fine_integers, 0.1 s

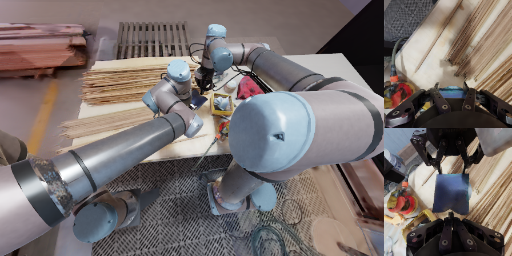R 555 -167 145, -18 8 -98, 74 67 -8, 0. L 463 -62 136, 12 -13 -98, 74 67 1, 67. Camera 92 -5 751, 37 -11 -92, -13 -99 6
55547,-16700,14498,-11975,-26910,-9,0,46319,-6235,13591,12055,27221,-995,6747

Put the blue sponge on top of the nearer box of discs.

55293,-17122,14862,-12129,-26806,-121,0,46372,-6815,14062,12282,27062,-1121,6760
